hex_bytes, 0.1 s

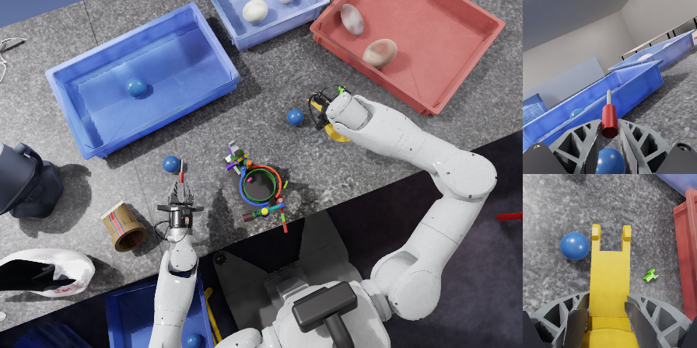R 222 1047 485, -6 88 47, 64 -33 69, 34. L -266 1106 253, -6 4 100, 89 46 3, 13. Camera 1257, 0 97 24, 100 0 0

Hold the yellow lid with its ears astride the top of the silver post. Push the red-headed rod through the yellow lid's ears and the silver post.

8377E57BC81282C755FFF84A80D81377D85183AFFF
